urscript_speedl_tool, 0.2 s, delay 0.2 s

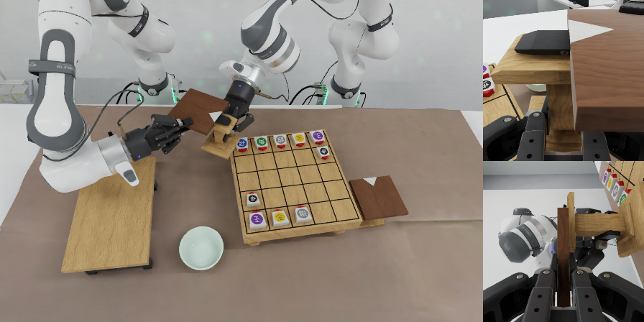R -130 602 554, 86 -1 51, 0 100 1, 13. L -47 671 575, -41 38 -83, -90 0 44, 27. Camera 873, 1 81 59, 100 -2 0

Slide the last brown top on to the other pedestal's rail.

speedl(in_tool([-0.002, 0.000, 0.002, 0.00, 0.00, 0.00]), a=5) # right
rq_move(255) # right
speedl(in_tool([0.003, 0.001, 0.002, 0.00, 0.00, 0.00]), a=5) # left
rq_move(254) # left
